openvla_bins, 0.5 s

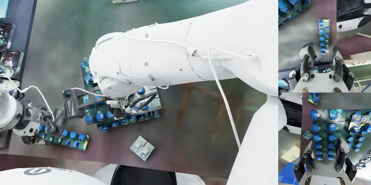R -62 29 730, -12 32 94, -21 -93 30, 76. L -255 111 798, 37 38 85, -25 92 -30, 55. Camera 843, -17 -26 -95

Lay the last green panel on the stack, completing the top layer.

130 135 152 128 127 125 73 131 133 159 144 132 122 115
